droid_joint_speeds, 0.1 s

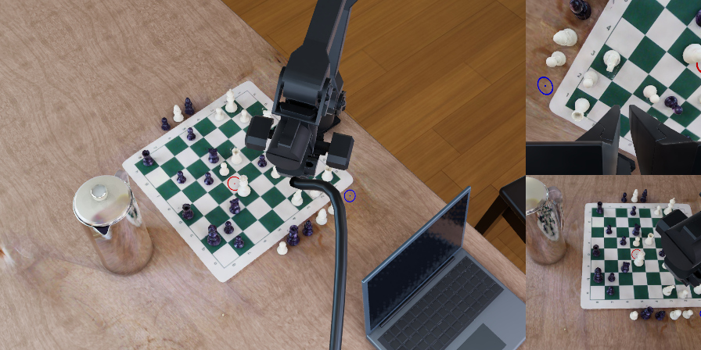R joints 32 71 55 -75 0 -4, 151 95 111, -2 -2 -100, 59 -81 0, 7. Camera 587 531 1099, -32 -40 -86, -78 63 0

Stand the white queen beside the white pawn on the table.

[0.01, 0.00, -0.01, 0.00, 0.03, -0.01, 0.88]
